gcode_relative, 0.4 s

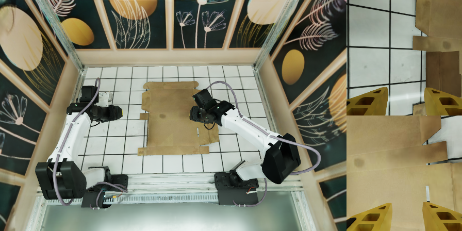R 282 -128 147, 45 18 -88, -6 -97 -23, 32. L 282 257 168, 41 -31 -86, 1 -94 34, 36. Camera -165 5 951, 49 -2 -87, -2 -100 1

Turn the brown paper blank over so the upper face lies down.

T1 G91 G1 X1.9 Y-54.1 Z1.6 A2.6 B1.7 C0.1 S35.0
T2 G91 G1 X-0.3 Y-0.2 Z-0.4 A0.0 B0.0 C0.0 S35.7
